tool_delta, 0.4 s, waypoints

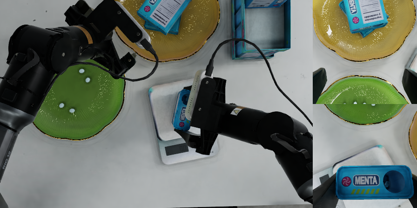R 43 691 -10, -62 77 15, 22 -1 98, 79. L -98 661 131, 30 92 24, 65 -1 -76, 99. Camera 805, -2 100 0, 100 2 0

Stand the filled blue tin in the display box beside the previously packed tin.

R506516446483499520494 L500500500500500500501
